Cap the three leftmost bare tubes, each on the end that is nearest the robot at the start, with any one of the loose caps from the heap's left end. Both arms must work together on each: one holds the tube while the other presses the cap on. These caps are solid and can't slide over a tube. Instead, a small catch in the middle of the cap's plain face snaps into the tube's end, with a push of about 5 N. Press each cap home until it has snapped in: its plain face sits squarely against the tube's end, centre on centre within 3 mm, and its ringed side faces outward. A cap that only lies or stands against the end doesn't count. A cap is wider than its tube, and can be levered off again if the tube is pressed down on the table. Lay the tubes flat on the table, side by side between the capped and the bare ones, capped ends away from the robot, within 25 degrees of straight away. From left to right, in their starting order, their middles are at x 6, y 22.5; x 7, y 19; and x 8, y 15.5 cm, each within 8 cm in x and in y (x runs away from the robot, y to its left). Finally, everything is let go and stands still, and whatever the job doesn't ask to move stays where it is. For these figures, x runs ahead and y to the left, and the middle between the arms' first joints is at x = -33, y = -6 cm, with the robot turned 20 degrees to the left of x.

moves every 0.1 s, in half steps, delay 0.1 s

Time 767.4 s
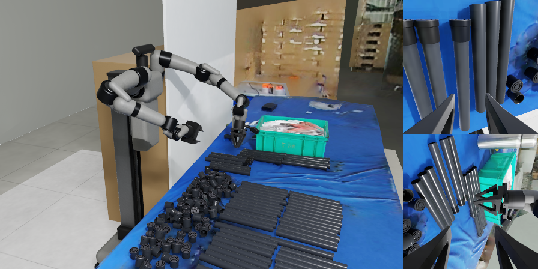C520 R502658665554548569531412537046e408591613 L549685693490596474461472412032e504594747

L496504508
L496502508
L496504508
L497502503
hold
hold
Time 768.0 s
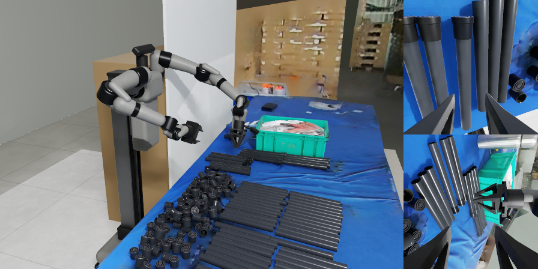C520 R502658665554548569531412537046e408591613 L549686694489596475462472412032e504594747

hold
hold
hold
hold
hold
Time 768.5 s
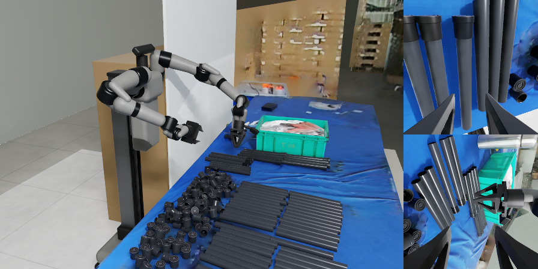C520 R502658665554548569531412537046e408591613 L549685694489596475462472412032e504594747

hold
hold
hold
hold
hold
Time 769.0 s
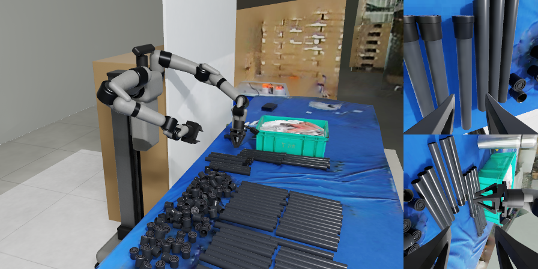C520 R502658665554548569531412537046e408591613 L549685694489596475462472412032e504594747

hold
hold
hold
hold
hold
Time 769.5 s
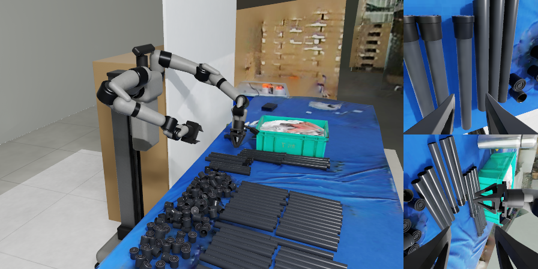C520 R502658665554548569531412537046e408591613 L549685694489596475462472412032e504594747

done
